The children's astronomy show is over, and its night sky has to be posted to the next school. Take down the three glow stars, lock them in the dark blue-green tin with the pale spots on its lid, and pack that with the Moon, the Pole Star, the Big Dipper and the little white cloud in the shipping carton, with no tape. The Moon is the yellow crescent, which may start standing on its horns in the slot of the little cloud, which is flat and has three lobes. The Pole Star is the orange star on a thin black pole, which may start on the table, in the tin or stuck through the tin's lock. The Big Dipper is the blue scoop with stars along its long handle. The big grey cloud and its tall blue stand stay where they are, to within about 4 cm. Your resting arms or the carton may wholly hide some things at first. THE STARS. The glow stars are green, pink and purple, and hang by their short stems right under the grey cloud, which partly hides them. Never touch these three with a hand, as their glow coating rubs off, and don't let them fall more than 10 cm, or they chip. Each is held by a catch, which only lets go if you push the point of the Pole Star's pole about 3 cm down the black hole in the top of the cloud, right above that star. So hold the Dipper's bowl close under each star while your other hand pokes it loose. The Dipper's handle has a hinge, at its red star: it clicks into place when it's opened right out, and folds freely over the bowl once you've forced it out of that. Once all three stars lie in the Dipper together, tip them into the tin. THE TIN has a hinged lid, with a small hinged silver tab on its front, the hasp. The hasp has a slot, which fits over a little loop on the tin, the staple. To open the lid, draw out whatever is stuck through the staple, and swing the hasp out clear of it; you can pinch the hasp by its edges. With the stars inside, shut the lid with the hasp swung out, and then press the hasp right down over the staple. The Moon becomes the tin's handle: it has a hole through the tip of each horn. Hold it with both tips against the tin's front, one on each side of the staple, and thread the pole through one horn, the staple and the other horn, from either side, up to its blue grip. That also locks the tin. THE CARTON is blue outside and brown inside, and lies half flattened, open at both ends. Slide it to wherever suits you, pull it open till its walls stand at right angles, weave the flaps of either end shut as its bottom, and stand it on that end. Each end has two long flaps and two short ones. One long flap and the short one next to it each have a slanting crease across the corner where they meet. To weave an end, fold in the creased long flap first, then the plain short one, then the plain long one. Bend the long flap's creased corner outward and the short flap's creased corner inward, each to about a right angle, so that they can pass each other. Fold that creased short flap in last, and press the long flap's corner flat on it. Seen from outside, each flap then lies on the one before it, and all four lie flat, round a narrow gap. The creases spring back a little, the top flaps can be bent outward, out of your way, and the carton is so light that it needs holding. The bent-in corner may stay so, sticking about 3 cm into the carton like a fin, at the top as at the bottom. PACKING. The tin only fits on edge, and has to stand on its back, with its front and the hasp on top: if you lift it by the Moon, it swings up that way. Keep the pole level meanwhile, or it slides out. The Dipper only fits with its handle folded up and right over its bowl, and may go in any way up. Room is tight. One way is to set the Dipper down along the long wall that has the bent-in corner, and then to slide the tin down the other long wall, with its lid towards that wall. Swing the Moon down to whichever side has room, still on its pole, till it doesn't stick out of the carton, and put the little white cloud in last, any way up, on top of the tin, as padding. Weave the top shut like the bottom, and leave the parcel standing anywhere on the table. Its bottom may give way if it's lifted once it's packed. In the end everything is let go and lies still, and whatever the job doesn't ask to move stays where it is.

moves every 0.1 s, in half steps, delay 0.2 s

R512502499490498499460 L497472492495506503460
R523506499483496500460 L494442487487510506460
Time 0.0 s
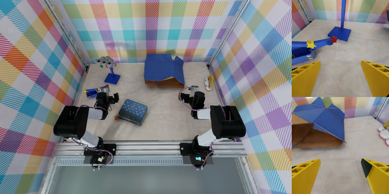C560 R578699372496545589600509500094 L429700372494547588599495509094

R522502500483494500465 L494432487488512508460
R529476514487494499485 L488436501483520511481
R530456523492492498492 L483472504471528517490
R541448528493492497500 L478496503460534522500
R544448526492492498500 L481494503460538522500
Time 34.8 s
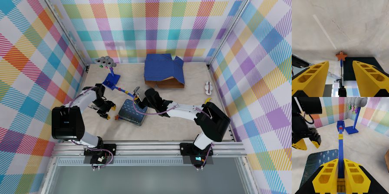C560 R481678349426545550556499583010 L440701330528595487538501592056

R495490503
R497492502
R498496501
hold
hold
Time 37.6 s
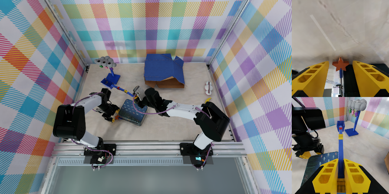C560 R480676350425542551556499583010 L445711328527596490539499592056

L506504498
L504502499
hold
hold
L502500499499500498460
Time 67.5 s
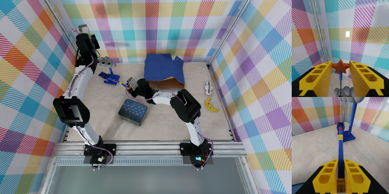C560 R467687375424539552556498583010 L413610417464501593593501536039

R525438459508506509490 L464460432509496499490
R522452471507506507490 L466456439510496501490
R533460463503506505490 L464470440509488489490
R544460454503506505490 L469504444504482478490
R541458460503506505490 L475524459498482479490
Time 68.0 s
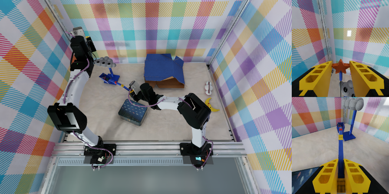C560 R472682365424537554557498582010 L409606406462501592592498538039

R545452460506506506490 L472534461495474475490
R551452458506506506490 L472536461497468471490
R546460464505506504490 L476528468499472477490
R550462464502506503490 L474532462497470473490
R556466462501506502490 L478534460497468471490
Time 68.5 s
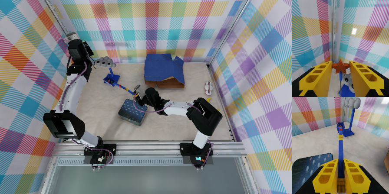C560 R481681356426538555559498581010 L405612398452512587586486549039

R551476465 L482524466499474477490
R558480464499506498490 L482528462499470474490
R563486460498508497490 L480532456497468471490
R559496465497508495490 L483524463499472477490
R564498462494508494490 L482524462498470475490
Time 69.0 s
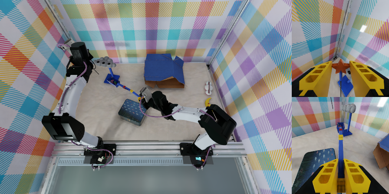C560 R490676349427536558561498579010 L402620391443525578574474562039

R567498460493508493490 L481522457498468472490
R559504463493508493490 L484508465502472477490
R565504461492508491490 L483510463502470477490
R571508459492508491490 L480518460499468474490
R562514463491508489490 L482512469500472478490
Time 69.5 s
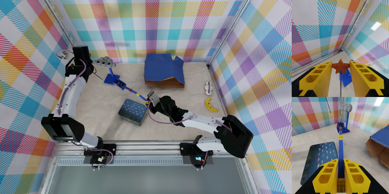C560 R501674341429537560563498577010 L400629383437540566557467575039

R567508460494508492490 L480524467498468475490
R570504458494508492490 L479536466495466472490
R560510467494508492490 L480532477495472479490
R537504483497506495490 L478546481492470477490
R515508497497504495490 L480558485488468472490
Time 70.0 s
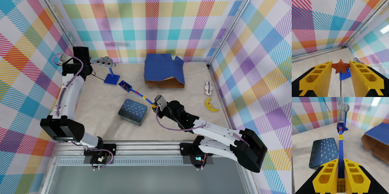C560 R511672334430537561565498576010 L399633375436553556538458583039

R513516498494504494490 L480570485488464465490
R512514499494504494490 L482578483488464460490
R512514499494504494490 L487584485488464460490
R512514499496504493490 L489586488487464458490
R512514499496504493490 L494588494488464457490
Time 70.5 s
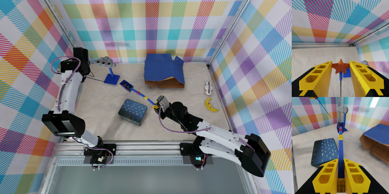C560 R513671332430536562566498575010 L396643369438568539511458590039

R512514499496504493490 L493588497488464457490
R512512499497502495490 L496590498488464457490
R509506499 L497590499488466457490
R504500499 L497590499487466456490
R504498499 L497592499487466456490
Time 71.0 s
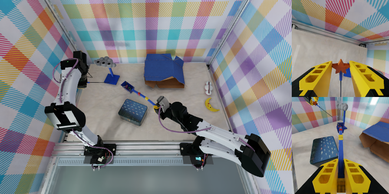C560 R514673332432539562566497575010 L394660366453586521476465591039

L499594498485466457490
L499596498485468457490
L499598496484468455490
L502602492483468453490
L503612498487470456490
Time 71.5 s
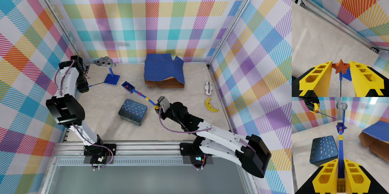C560 R514673332432539562567497574010 L393673365471595510451477584039

L506620506491474458490
L506608516495480465490
L500606522499488477490
L496604519499494488490
L496602515498498494490
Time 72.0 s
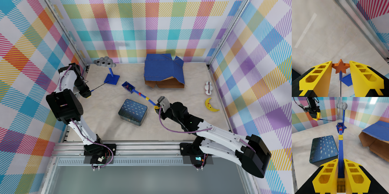C560 R515673332432539562567497574010 L392689363492600502433494574039

L493594512
L493582512497500495490
L494572509495502496490
L493566504495502496490
L497560499492502496490
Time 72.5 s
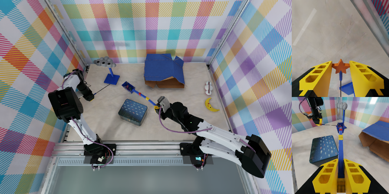C560 R515673332432539562567497574010 L393702364495600502431495572039

L498550497492502496490
L498548497492502496490
L499550491489502495490
L501552487488502493490
L500552486487502494490
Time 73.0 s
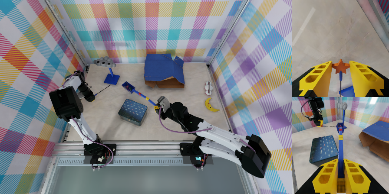C560 R515673332432539562567497574010 L392706365495600503431495572039

L501550487488502493490
L499544488489502495490
L499540491489502495490
L499538491489502495490
L497536492489502495490
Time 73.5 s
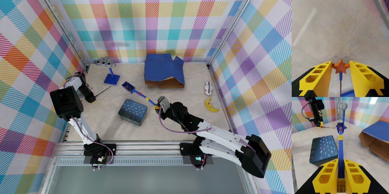C560 R515673332432539562567497574010 L393708363495600501431496572039

L498536494489502495490
L498528494492502496490
L499512498
hold
hold
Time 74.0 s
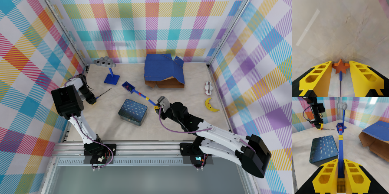C560 R515673332432539562567497574010 L393713362498600496431501572039

hold
hold
hold
hold
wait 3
L499500503500500500514
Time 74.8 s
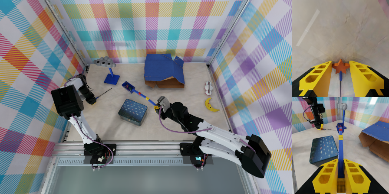C560 R515673332432539562567497574010 L393713362498600496431501573039

L499500503500500500512
L499500503500500500511
hold
hold
hold
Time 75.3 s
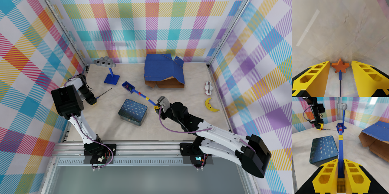C560 R515673332432539562567497574010 L393713363498600497432501573051

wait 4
L506458494501504502500
L512416485501508504500
L533410466504524509500
L551412447508538516500
L566428429509548520500
L570450424508552523500
L540470452508538519500
L533472459510536522500
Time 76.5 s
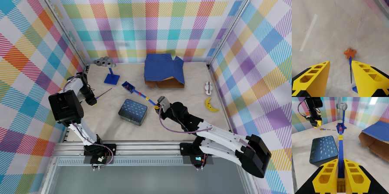C560 R515673332432539562567497574010 L401701355494600500445496583051

L535470459514540524500
L528474462512532521500
L536466461514536522500
L535466459516538523500
L527478458511530519500
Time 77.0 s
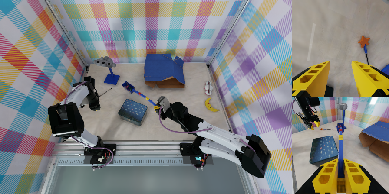C560 R515673332432539562567497574010 L411697346487599506467490594051

L533472459512534521500
L532474454511538524500
L540476442511546527500
L544472439512550525500
L533476442510550525500
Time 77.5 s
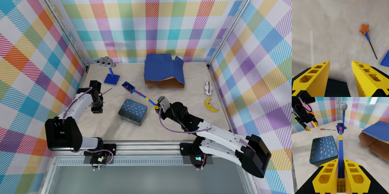C560 R514673332432539562567497574010 L420693338481597516492482598051

L528482441506548527500
L525486440503548527500
L523488441503550529500
L517488443505548528500
L515490444505548528500
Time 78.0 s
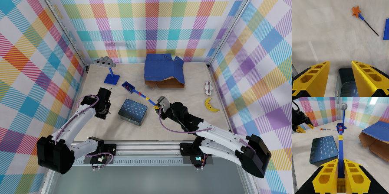C560 R514673332432539562567497574010 L432688328480593530531477592051

L515490447505546525500
L517490450505546525500
L519490453508546523500
L520492455510546522500
L519496461512546521500
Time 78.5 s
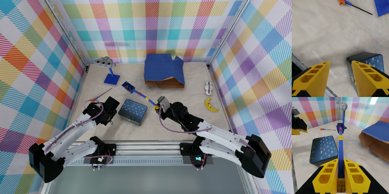C560 R514673332432539562567497574010 L441686320483590539563480575051

L517498467514546522500
L515506476516546520500
L517508482519546521500
L517512489521546517500
L522512497524548515500
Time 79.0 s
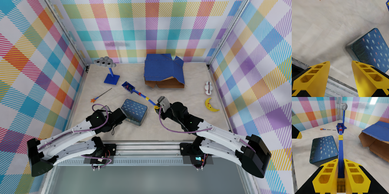C560 R514673332432539562567497574010 L449686313489588547585483551051

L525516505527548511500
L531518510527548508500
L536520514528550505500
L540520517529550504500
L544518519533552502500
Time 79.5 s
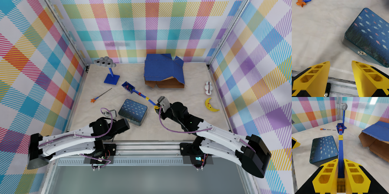C560 R514673332432539562567497574010 L454692309497584555598492517051

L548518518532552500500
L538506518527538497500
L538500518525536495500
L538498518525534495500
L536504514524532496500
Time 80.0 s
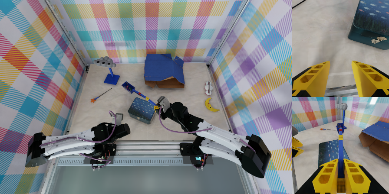C560 R514673332432539562567497574010 L460697310510579561599497487051

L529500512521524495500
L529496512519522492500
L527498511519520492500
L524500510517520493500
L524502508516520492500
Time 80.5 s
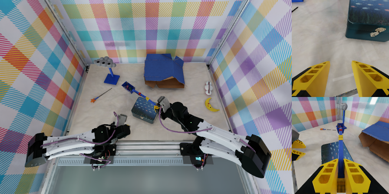C560 R514673332432539562567497574010 L463700311518575563596501471051

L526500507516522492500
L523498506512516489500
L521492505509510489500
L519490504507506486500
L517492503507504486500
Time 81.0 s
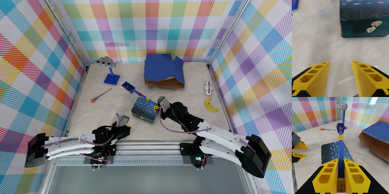C560 R514673332432539562567497574010 L465702311523573564592505461051

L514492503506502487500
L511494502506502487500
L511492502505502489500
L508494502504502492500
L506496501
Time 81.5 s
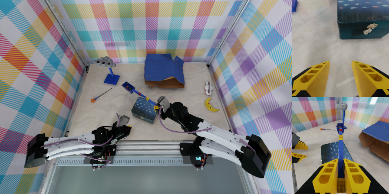C560 R514673332432539562567497574010 L466702311526571565592503460051

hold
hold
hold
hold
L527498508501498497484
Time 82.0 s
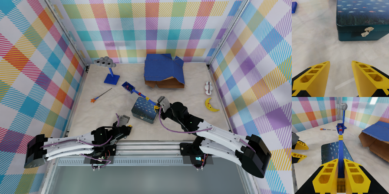C560 R514673332432539562567497574010 L467701312528570566591501460051

L556494515502498492484
L582488522502496489491
L578476522504496485500
L584462525505496479500
L579464524507496481500
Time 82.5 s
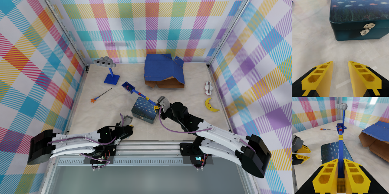C560 R514673332432539562567497574010 L472705312526572564591504459035

L575474522504496488500
L566480519503496491500
L549478515503494491500
L540484517502494492500
L533488517503494493500
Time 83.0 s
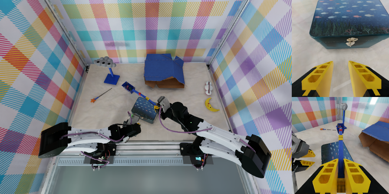C560 R514673332432539562567497574010 L483703315529571565591501458035

L531492518502494496500
L531490518502494496500
L532488519502496496500
L532490519502496496500
L527490515
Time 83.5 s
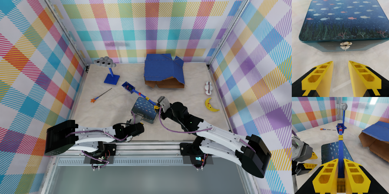C560 R514673332432539562567497574010 L487704316528571564591502458035

L522490514
L518488512
L516488513
L515488512
L515488512
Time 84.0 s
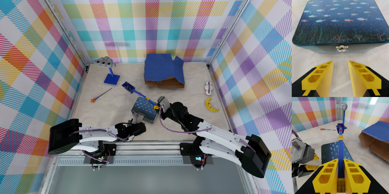C560 R514673332432539562567497574010 L489705317528571565591501458035

L511488509
L503494508
L499498506
L497500502
hold
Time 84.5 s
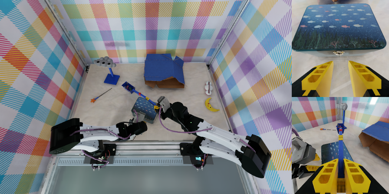C560 R514673332432539562567497574010 L491703318529570565591500459035

hold
hold
L500502507
L503502512
L504504517501498502500
L507502514
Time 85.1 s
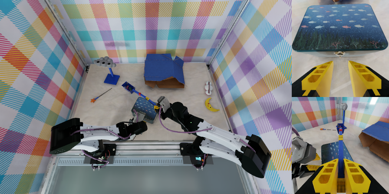C560 R514673332432539562567497574010 L491703319528570566592501460035

L509500511
L507498510
L508498512
L508500512
L509500506
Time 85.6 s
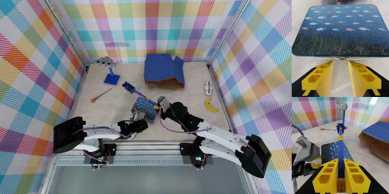C560 R514673332432539562567497574010 L491704321526570566593501462035

L508500502
L509500499
L509500499
L509500499
L509500499
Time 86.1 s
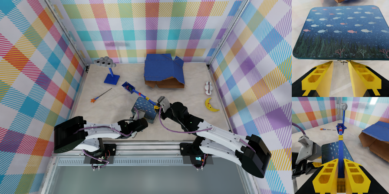C560 R514673332432539562567497574010 L491704323526570567593502462035

L508500497
L508502497
L505502497
L503502498
hold
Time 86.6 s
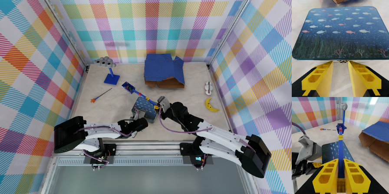C560 R514673332432539562567497574010 L491704323527569567592502461035

hold
hold
hold
L497502499498498501495
L497502499498498501495
L497502499498498501492
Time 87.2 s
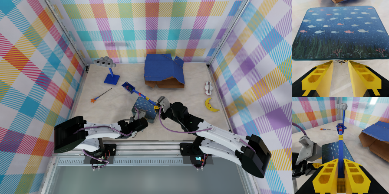C560 R514673332432539562567497574010 L492704323528570566592501460033

L497502499499498503492
L497502499499498503492
L496502498499498503492
L493502497501498502492
L493502497501498502495
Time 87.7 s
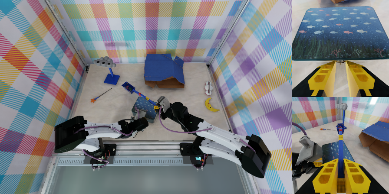C560 R514673332432539562567497574010 L493704323528570566592501460022

L494502499501498502495
L494502499501498502506
L493502500
L493502500
L493502500
L494502499
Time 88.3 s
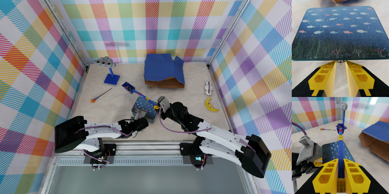C560 R514673332432539562567497574010 L492704323528570566592501461022

L494502499
L496502501
L496502501
L496502501
L497502499
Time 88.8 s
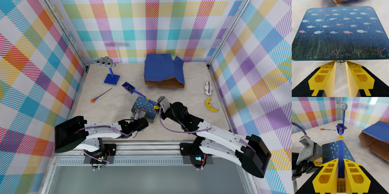C560 R514673332432539562567497574010 L492704323527570566592501462022

L497502499
L497502499
L496502501
L497502499
L497502499
L497504499500502500514
L497504499500500500506
L500504500
L509498499
L510498501
L510498501
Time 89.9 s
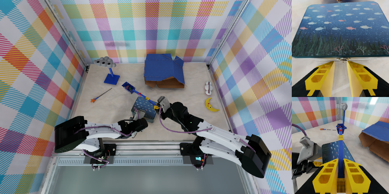C560 R514673332432539562567497574010 L490705323525570567593503462028

L508498502
L510498501
L510498501
L510498501
L508498502
L507498500
L507500500
L504502499
L503502498
L503502498
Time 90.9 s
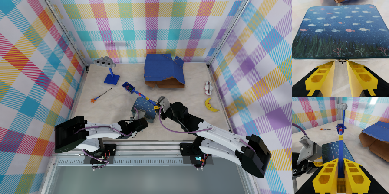C560 R514673332432539562567497574010 L491704323527569567593501462028

L502502496
L501502497498502501495
L502502499498502501495
L502502499498502501492
L502500499498502501492
L502500499498500501492
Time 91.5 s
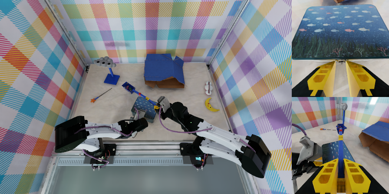C560 R514673332432539562567497574010 L491705323527569567592501462022

L500498500500500500492
L500498500500500500494
L498498501500500500495
L500498500500500500495
L500498500500500500495
